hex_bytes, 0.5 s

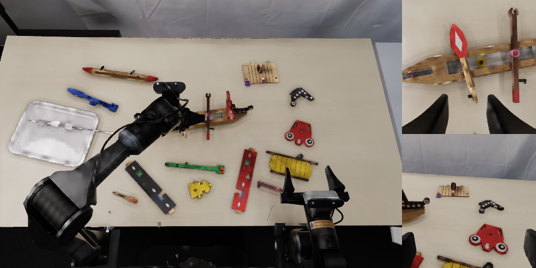R 295 750 169, 0 24 97, 100 -8 2, 97. L -52 768 330, 8 92 38, 100 -7 -4, 31. Camera 933, 2 94 34, 100 -2 0

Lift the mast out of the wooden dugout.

800800800800800800000731A4390C85D7AD817B02
